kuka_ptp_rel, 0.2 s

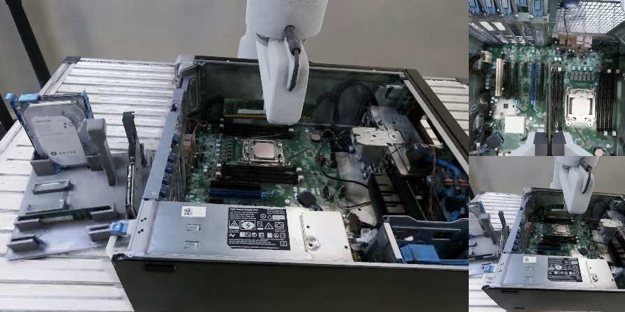R joints 19 -11 9 -156 3 145 126, 347 183 204, -2 0 -100, -82 -57 2, 3. Camera 697 333 458, -62 -36 -70, -55 83 6

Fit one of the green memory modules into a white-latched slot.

PTP_REL {A1 -0.46, A2 5.15, A3 0.44, A4 -0.64, A5 -1.81, A6 5.97, A7 1.57}
GRIP(0.0)
